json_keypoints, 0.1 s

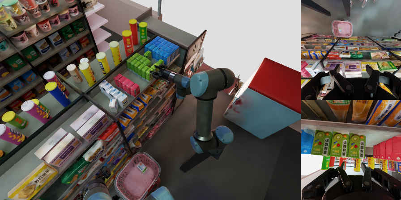R 678 -437 134, 98 0 -21, -1 100 -7, 61. L 382 358 314, 48 1 -88, -1 100 0, 88. Camera 159 252 1055, 33 -41 -85, -78 -62 0
{"right": {"points": [560.8, -437.3, 159.0, 678.8, -478.1, 137.2, 677.6, -396.8, 131.4]}, "left": {"points": [323.7, 357.3, 419.6, 380.9, 411.9, 314.6, 382.2, 304.3, 314.4]}}

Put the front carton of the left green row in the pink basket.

{"right": {"points": [582.0, -437.1, 147.2, 699.9, -478.2, 125.2, 698.9, -396.4, 119.5]}}
